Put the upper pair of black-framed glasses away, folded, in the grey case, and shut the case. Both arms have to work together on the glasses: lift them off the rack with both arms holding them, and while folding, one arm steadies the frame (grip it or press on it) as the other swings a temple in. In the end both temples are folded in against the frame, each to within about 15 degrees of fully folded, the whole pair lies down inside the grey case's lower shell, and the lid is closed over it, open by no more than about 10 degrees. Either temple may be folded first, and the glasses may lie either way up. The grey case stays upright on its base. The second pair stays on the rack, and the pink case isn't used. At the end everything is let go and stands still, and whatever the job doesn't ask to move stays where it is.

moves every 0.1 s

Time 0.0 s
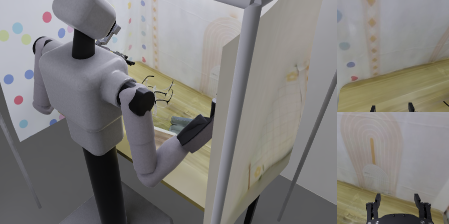C541 R566692513539527588592499460070e482719425 L448724613569556546555501416070e365716516

R487503505498492498460 L501498489501505500460
R475506510495485496460 L502495479501509500460
R471511510493482496460 L502495474502511500460
R471511510493482496475 L502495474502511500478
R471511510493482495486 L501496474502511500489
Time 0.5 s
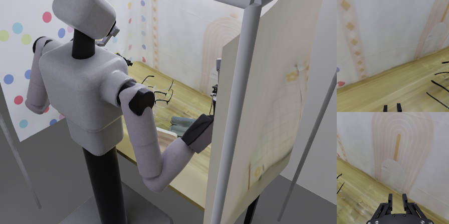C541 R553694518516532593599490487018e488716417 L449721602576555535540503408019e358714514

R470511511493481495495 L502495475502511500500
R471511511493481496500e528484478 L502496474502512500500
R472510511494482496500e531481478 L502495474502512500500
R472513509493482495500 L502496474502511500500
R471513509492482495500 L503495474502511500500
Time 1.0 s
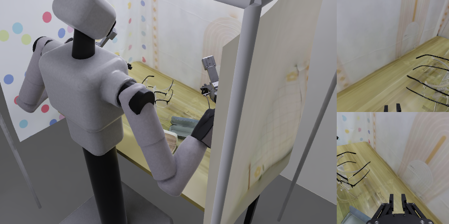C541 R537699523488542590596482522015e501709410 L451719589582553520520506402017e351710512

R472510511493482495500 L503496473501511500500
R472509511494481495500e537474493 L503496474502511500500
R472509511494481495500e539470494 L504496474502511499500
R474512509492482494500 L504496474502512499500
R473510510493482495500 L504497473502512500500e485488506
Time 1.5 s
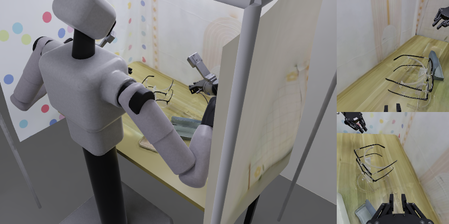C541 R522703529463554576581479554015e517699410 L453717575586552505500509400017e346707512

R474509511494482495500e531477516 L505497473501511500500e483486508
R474509512495482495500e531476519 L505499473502511501500
R475510511494482494500 L506499474502512500500
R474509511494482494500 L507499473502512500500
R473508513495482495500e519487536 L508499474501512500500e489488514
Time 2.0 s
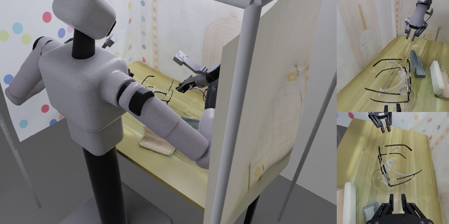C541 R507709534447565555557480580015e529692422 L456716562585551489480512403017e341702516

R484503509497489497500e516484519 L505498483501507500500e489487513
R489504507497491497500 L504501487501506500500
R488507507497489496500 L506502484501507500500
R483508508496489497500 L507501484501507500500
R491503505498494498500e510485512 L504500491501505500500e495492511
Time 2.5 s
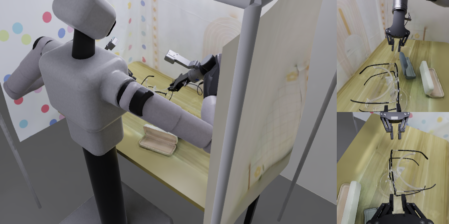C541 R498712537441570540540482590015e534686433 L459716555583551480470513406017e339699521

R495503504499495499500 L505501493501504500500e495491513
R497506503498495498500 L505503495501504500500
R494506504497495498500e507488512 L505503494500504500500
R494505503498495498500e508485510 L504502496
R498504503499496498500 L504501496501502500500
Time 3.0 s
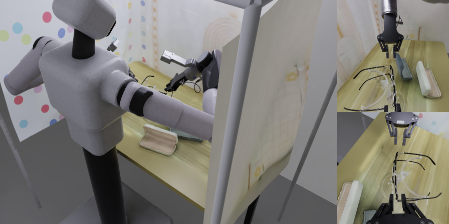C541 R495714538439572533531484594015e537681438 L461717552582552476464514408017e338697525

R498504503499497499500 L504501497501503500500e498494510
R497504503499497499500 L504501497e498494511
R496504502498497499500e507484507 L503503498501502500500
R498503502e509480504 L502501498
R504502501
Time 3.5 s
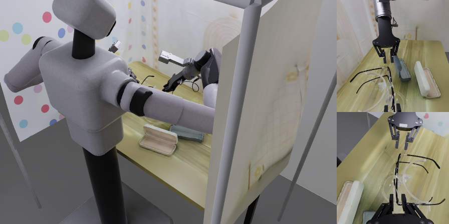C541 R493716539438574528526485595015e539677441 L462718551582552474461515409017e338696528

R504500500
R502500500
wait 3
R495507502501499499500 L508505496
R489513504 L514509492500500499500
R487512502 L513508491
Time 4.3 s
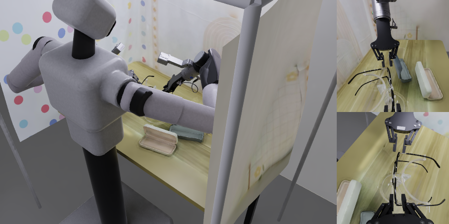C541 R492719540440574529526484595015e539676442 L465720549582552474461516409017e340697528

R487510501e503491503 L511506494
R489509502e505488503 L511505497
R493508501 L510505497
R494505501 L507503498
R494504501 L506503498
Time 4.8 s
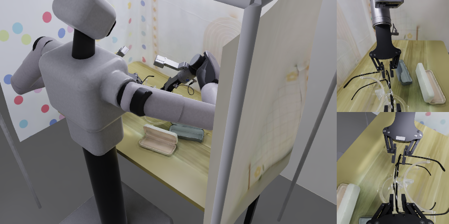C541 R488722542440574529526484595015e540674443 L470722547582551474461516409017e343700529

R494505501e502493503 L506503499
R493506501e503491503 L506503498
R497505501 L506503498
R498503501 L505502499
R498502501500500499484 L503501500500500499483
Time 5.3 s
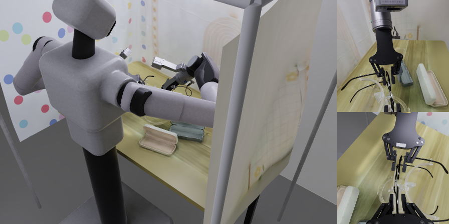C541 R486725542439574529526484595011e540673444 L472724547582551474461516409012e344701529

R499501500500500499484 L501500500500499499483
R498500500500499500493 L500500500500499500492
R498500500500499500494 L500500499500500500494
R498500500500499500494 L500500499500500500494
R498500500500500500494 L500500499500500500494
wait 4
R499494499 L500494499
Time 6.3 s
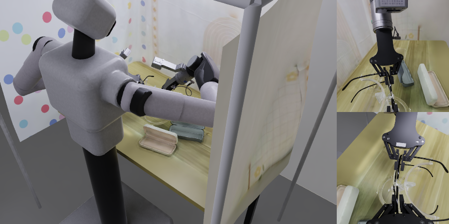C541 R486725542440575528526485595006e540672445 L472724547582551475462516409006e344701529

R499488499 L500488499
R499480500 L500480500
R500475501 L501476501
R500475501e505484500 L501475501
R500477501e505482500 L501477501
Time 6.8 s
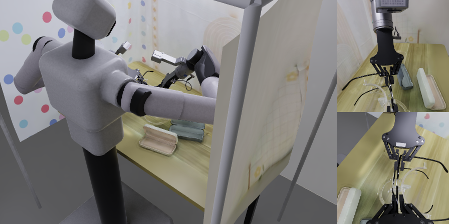C541 R486716542439574528526485595003e541669445 L472715546582551474462515409003e345701531

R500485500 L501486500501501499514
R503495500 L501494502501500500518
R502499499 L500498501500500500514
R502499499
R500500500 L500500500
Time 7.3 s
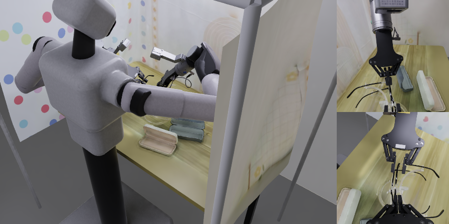C541 R485714543440575528526484595000e542666445 L472713546582551474462516409017e345700532

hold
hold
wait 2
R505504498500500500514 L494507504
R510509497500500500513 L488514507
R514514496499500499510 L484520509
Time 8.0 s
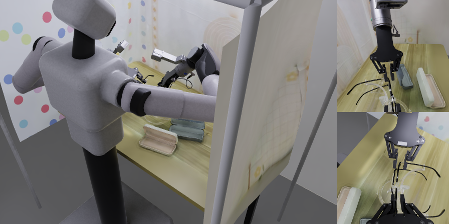C541 R487715542440575528524484596011e542666445 L470716548582550474461517409017e343699530

R516514497 L485519508499499500500
R512509498e502493496 L490513505
R504510501e502493500 L501509501
R500510504 L508506498
R497510505 L511505498
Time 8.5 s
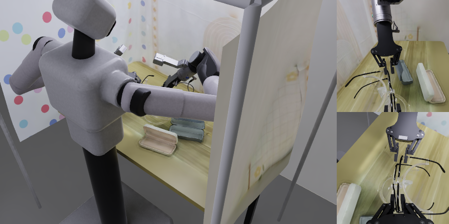C541 R488720542440575528524484596012e542665444 L468721549582550474462516409017e342699528

R498508504 L508504498
R498508503 L507503499
R499507503 L506503499
R499507502 L506503500
R500507502e501496502 L506503499
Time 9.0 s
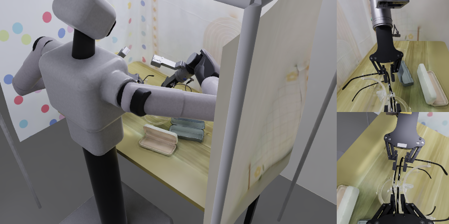C541 R485723543440575528524484596012e542666446 L471723548583550474462516409017e344701529

R500507502e501495502 L507503499
R502504503 L505502500
R503502503500501500488 L503501501500500500483
R503501502500501500488 L501500501500500500483
R504501501500501500494 L501500501500500500492
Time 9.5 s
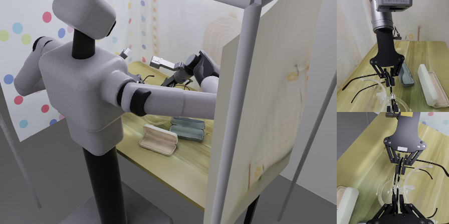C541 R485724543440575528524484596006e542665447 L473724547582550474462516409006e345702529

R504501501500501500494 L501500501500500500494
R503501501500501500494 L500500501500500500494
R503501501 L500500501500500500494
R503501501
R502501501
R502501500
R502501500
R502501500
R502501500
R502501500
R502501500
R502501500
R502501500
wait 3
R502495500 L500494500
R502489500 L500488500
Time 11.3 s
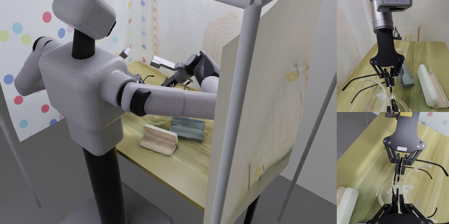C541 R485723543440575528525485596006e542665447 L473723547582550474462515409006e345702530

R502481501 L500480501
R501477501 L500477501
R502477500 L500477501
R501479500 L500479500
R501487500 L500487501501500499514
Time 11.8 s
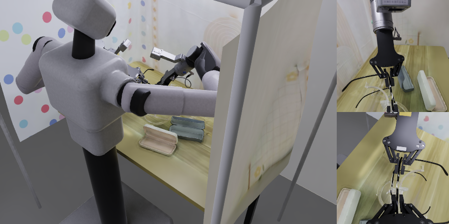C541 R485714543440575528525485596006e543662447 L473714548583550474462515409007e346701532

R501495500 L499495501501500499512
R499498499 L499499499500500500509
R495497499 L500500498
R496497499 L500499498
R496498499 L500498498
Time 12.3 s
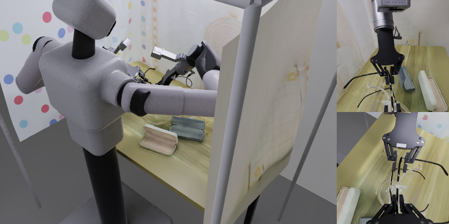C541 R486713544441575528526484595006e543661446 L473713548583550474462516409017e346701533

R503494504506501497494 L495488506
R510490508512503494494 L489478516
R512489507511503494494 L489478519
R516493509511504494494 L497488524501499500483
R521495513515505492494 L504496530501499500483
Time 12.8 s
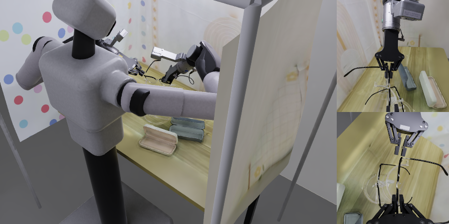C541 R493710549451574546528463589006e543660440 L470706556583550474462516409004e346699537

R521498512515505492494 L511499535501499500492e511492526
R519500510514505493494 L515500534e514491529
R513500507510504495494 L512501528
R512501506508503495494 L514500526500500506500
R514501509510503494494 L518500527499501512500
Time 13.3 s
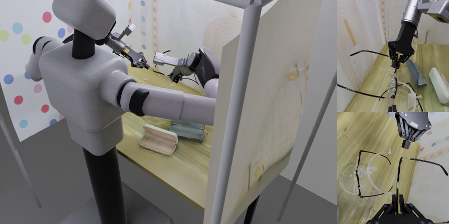C541 R502708555464566565528441576006e543661433 L476707569579555473461512409000e354695550

R514503508510503495494 L520496529501501512500
R507504502505502497494 L513495519501500506500e516480527
R505504501503502498494 L512495513501500504500e512480522
R506503504505502497494 L511499514501500507500
R506504503504501497494 L512497513500500506500
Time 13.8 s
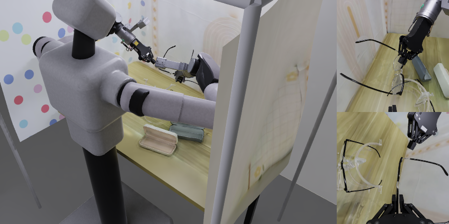C541 R506709558471561574527431567006e543662430 L483706578571565473459507409000e365687563

R504504501503501498494 L511496510500500504500
R504503502503501499494 L509498508500500504500e510483514
R502504500502501499494 L508498507500500503500e506482513
R503503501 L504500509501500503500
R503503501501500499494 L504500507501500503500
